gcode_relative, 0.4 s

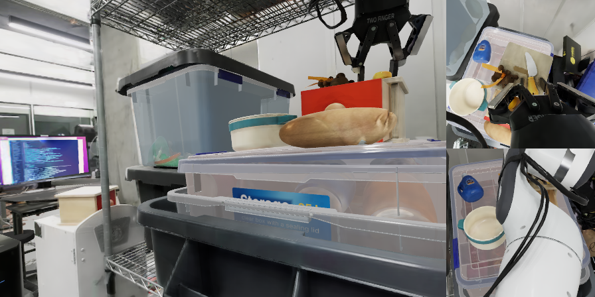R 805 -156 377, 44 15 -88, 36 -93 3, 44. Camera 273 -235 269, 75 66 -2, 66 -75 -5

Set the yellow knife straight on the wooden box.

G91 G1 X-0.4 Y0.7 Z0.3 A0.0 B0.0 C0.0 S0.7
